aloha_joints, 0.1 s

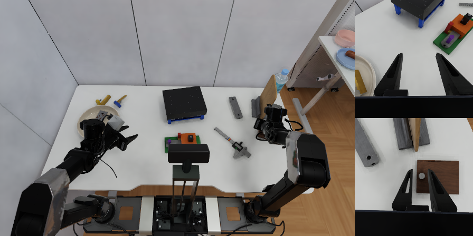R joints -7 94 -42 -8 -10 11, 357 -403 73, 65 -27 -71, -38 -92 0, 27. L joints -9 70 -32 -6 -28 17, 264 207 152, 65 -57 -50, -66 -75 -1, 58. Camera -133 22 853, 56 -1 -83, 0 -100 1
[-0.154, 1.216, -0.566, -0.097, -0.486, 0.301, 0.60, -0.118, 1.644, -0.726, -0.145, -0.169, 0.196, 0.28]

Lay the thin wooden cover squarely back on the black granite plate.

[-0.154, 1.216, -0.566, -0.097, -0.486, 0.301, 0.61, -0.135, 1.587, -0.914, 0.047, -0.145, 0.159, 0.35]
